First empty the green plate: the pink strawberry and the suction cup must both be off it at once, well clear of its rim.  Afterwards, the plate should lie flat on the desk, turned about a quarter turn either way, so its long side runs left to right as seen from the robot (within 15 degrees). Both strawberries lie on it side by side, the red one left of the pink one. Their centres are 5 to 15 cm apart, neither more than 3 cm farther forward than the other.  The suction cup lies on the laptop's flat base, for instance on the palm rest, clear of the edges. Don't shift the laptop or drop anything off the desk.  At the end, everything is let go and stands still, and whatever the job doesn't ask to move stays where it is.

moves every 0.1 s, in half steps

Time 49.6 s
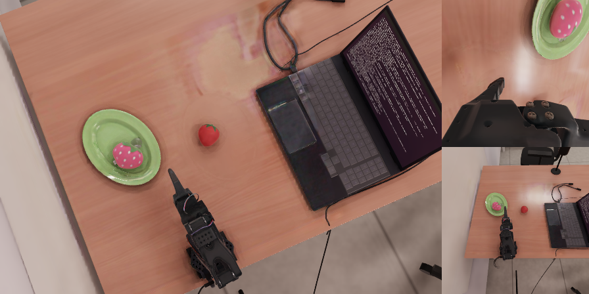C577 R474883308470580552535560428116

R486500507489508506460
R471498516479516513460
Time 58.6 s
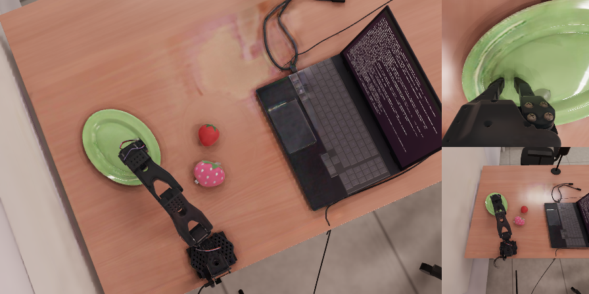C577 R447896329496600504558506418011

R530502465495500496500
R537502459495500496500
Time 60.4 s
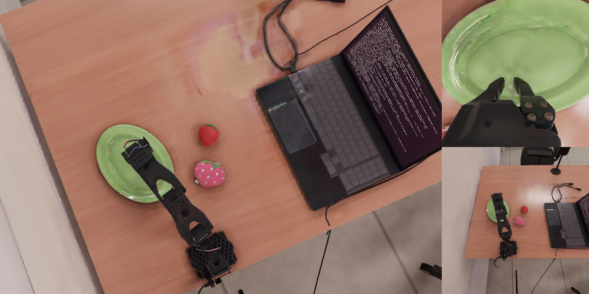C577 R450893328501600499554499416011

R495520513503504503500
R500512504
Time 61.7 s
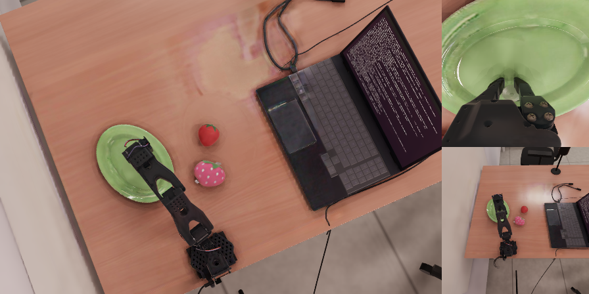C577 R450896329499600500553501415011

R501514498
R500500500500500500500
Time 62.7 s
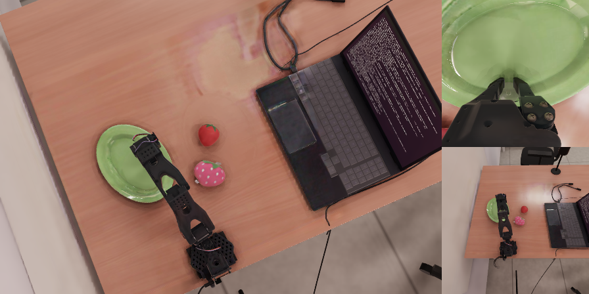C577 R454896333499600501551502414010

R508500501
hold
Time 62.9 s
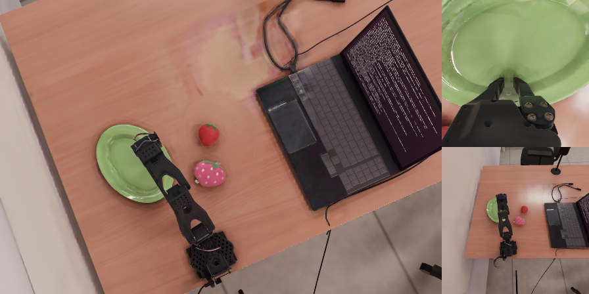C577 R455896333499600501551502414010

hold
R507500490500496500524
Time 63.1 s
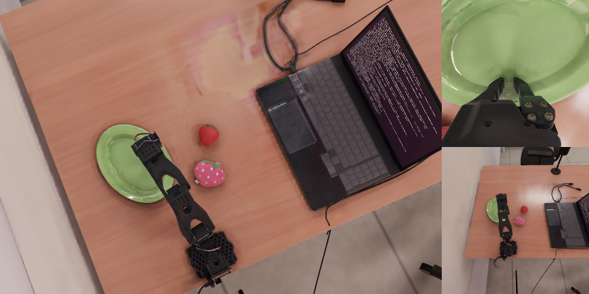C577 R455896332499600501551501414014

R511498479500496500524
R512500488498496499515
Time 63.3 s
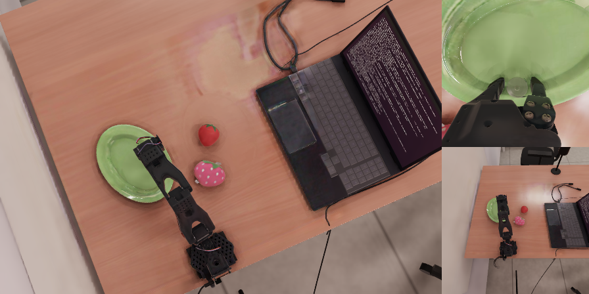C577 R456896330500600500552500415032

R508500501498494499500
R507500509
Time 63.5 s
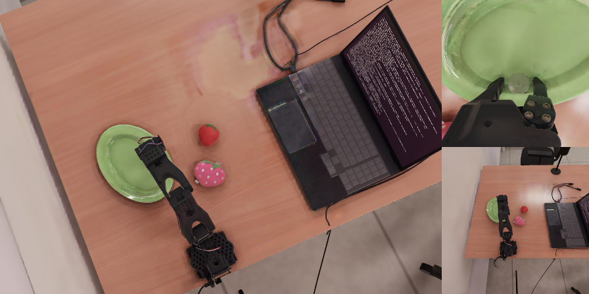C577 R457896331499600500554500416033

R509502510
R506502507
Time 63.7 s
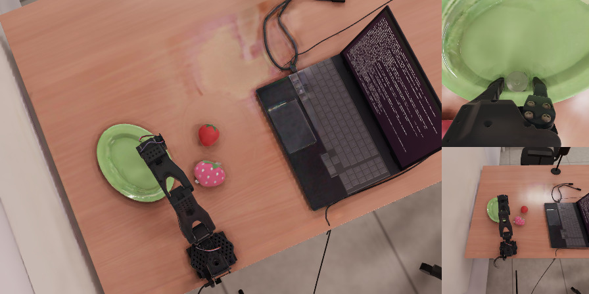C577 R458896332499600501554501416033

R503500503
R502500501500500500495
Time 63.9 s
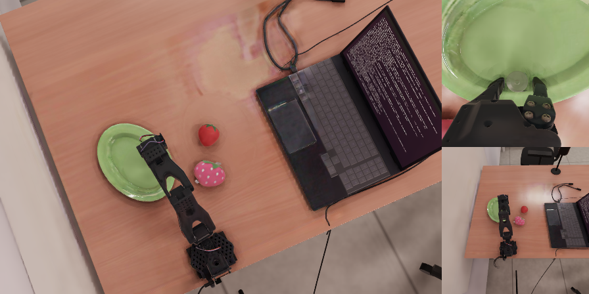C577 R458896332499600500554501416033

R502502501500500500495
R502500501500498500492
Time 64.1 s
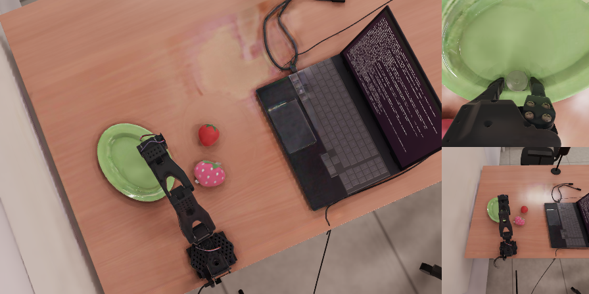C577 R458896332499600501554501416029

R500500500500498500492
R499500502500500500492
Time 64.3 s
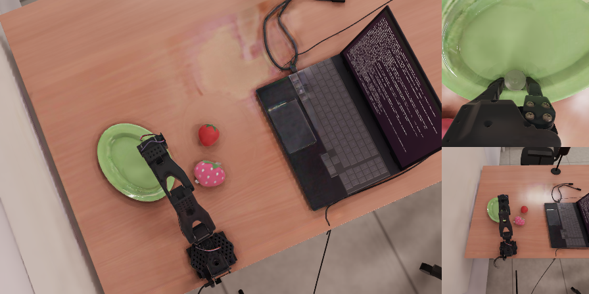C577 R458896332499600501554501416025

R500500500500500500492
R501502498500500500495
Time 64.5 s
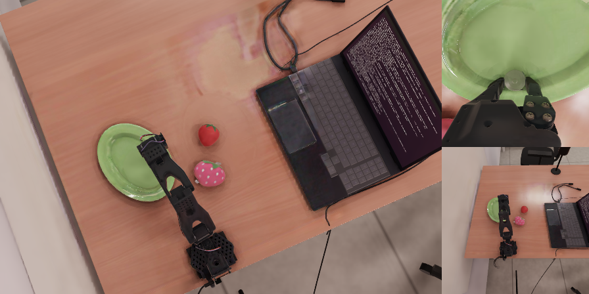C577 R458896332499600501554501416025

R500502500500500500495
R500500500500500500506
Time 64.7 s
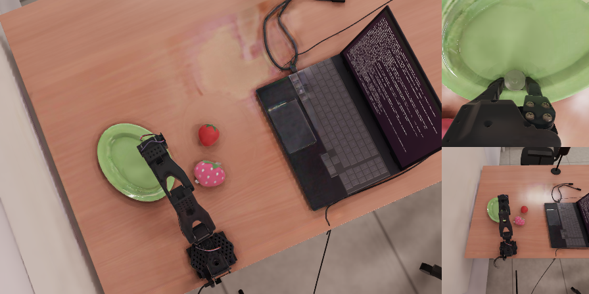C577 R458896332499600501554501416025

hold
hold
